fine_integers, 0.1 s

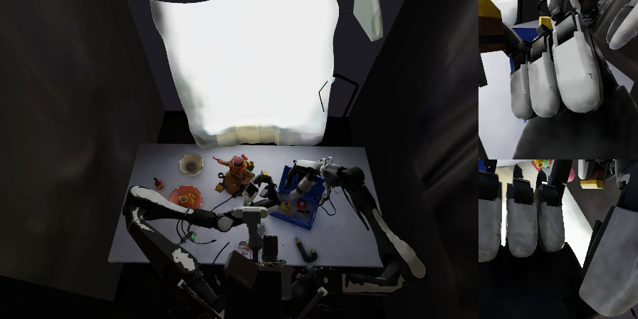R 332 -150 267, -36 85 -39, -88 -17 45, 44, tips 32 109 76, 35 39 81, 22 77 10, 38 76 -3, 52 74 -17. L 381 -50 262, 98 4 -18, -1 -97 -26, 26, tips 33 -94 73, 33 -42 76, 21 -71 12, 36 -70 -1, 51 -70 -13. Camera -127 9 1200, 53 3 -85, 4 -100 -2
33199,-14986,26651,-15754,17518,14804,4441,3232,10916,7602,3504,3937,8122,2226,7727,969,3828,7575,-305,5177,7409,-1744,38078,-5037,26209,-22614,2595,-18748,2555,3284,-9351,7345,3341,-4194,7592,2129,-7092,1174,3557,-6994,-57,5113,-6959,-1264

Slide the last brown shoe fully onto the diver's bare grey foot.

35161,-13391,27151,-15626,17537,15047,5371,3240,10855,7595,3505,3963,8116,2226,7727,969,3828,7575,-305,5179,7410,-1741,38075,-5037,26221,-22615,2595,-18748,0,3283,-9366,7348,3341,-4185,7595,2129,-7092,1173,3555,-6994,-59,5113,-6959,-1264
